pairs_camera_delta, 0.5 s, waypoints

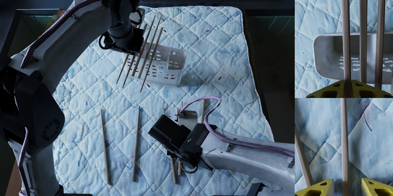R 104 139 693, 5 11 99, 100 8 -6, 28. L -53 -142 662, 9 17 98, 96 24 -13, 5. Camera 698, -2 -44 -90

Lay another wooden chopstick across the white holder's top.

R: position x=+1 y=+2 z=+0 rotation rx=-0.3 ry=+0.2 rz=-0.5 grip=-28 | L: position x=+0 y=+0 z=+1 grip=+15
